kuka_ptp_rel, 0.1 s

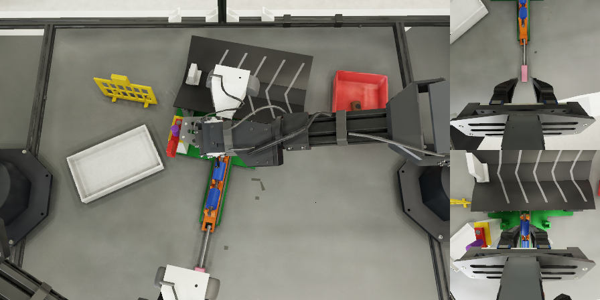R joints -4 33 -10 -21 73 105, 106 0 62, 33 -7 -94, -22 -98 0, 20. L joints -37 30 -9 25 82 -120, -190 61 81, 45 -9 -89, -22 -98 -1, 39. Camera -146 -1 780, 30 0 -95, -1 -100 0

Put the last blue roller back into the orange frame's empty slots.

R: PTP_REL {A1 0.00, A2 0.18, A3 0.16, A4 -0.04, A5 -0.31, A6 0.13}
R: GRIP(0.0)
L: GRIP(39.5)
